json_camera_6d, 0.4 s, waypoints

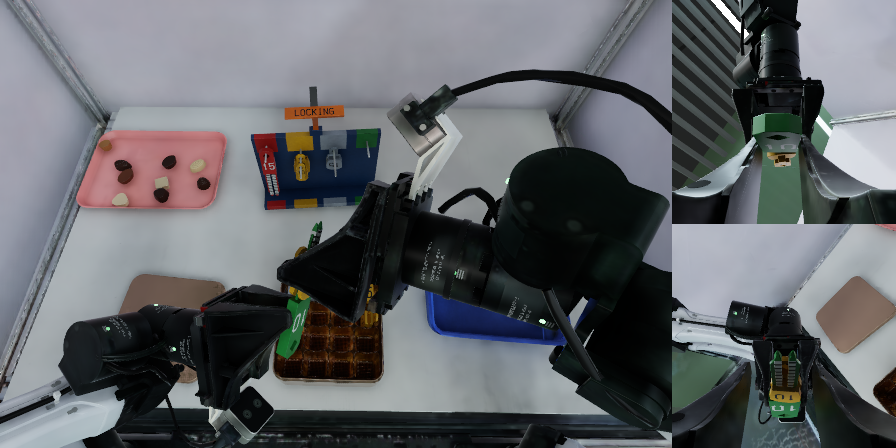R -24 28 339, -89 -25 37, 42 -20 88, 40. L -43 89 362, 91 2 -42, 41 -19 89, 26. Camera 737, 0 -49 -87
{"right": {"position": [-0.024, 0.028, 0.339], "rotation": [0.149, -0.946, -0.287, 0.424, -0.201, 0.883], "gripper": 0.040}, "left": {"position": [-0.043, 0.089, 0.362], "rotation": [0.066, 0.981, 0.183, 0.413, -0.194, 0.890], "gripper": 0.026}}

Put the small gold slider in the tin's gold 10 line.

{"right": {"position": [-0.022, 0.043, 0.343], "rotation": [0.057, -0.970, -0.238, 0.422, -0.193, 0.886], "gripper": 0.040}, "left": {"position": [-0.043, 0.089, 0.362], "rotation": [0.067, 0.981, 0.181, 0.415, -0.192, 0.889], "gripper": 0.000}}
